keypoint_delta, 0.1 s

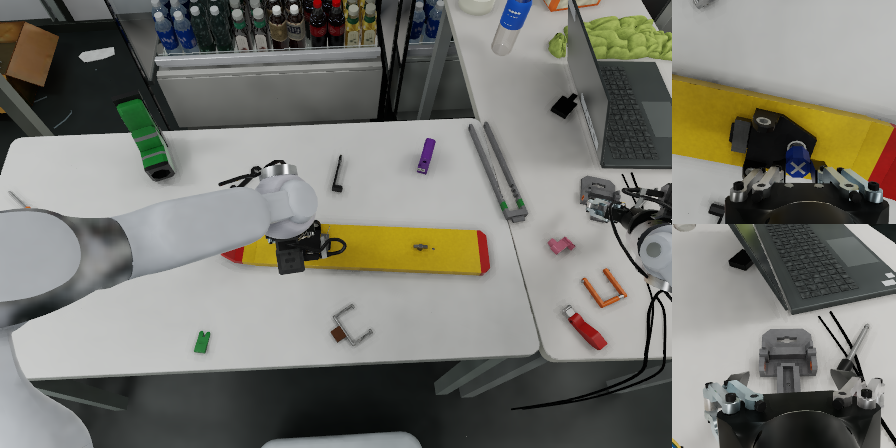R 595 844 493, 18 71 68, 97 0 -26, 90. L -93 843 420, -6 94 35, -98 0 -18, 25. Camera 896, 0 88 47, 100 0 0

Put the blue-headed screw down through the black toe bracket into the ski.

R500500500 L493505498528500507501500491
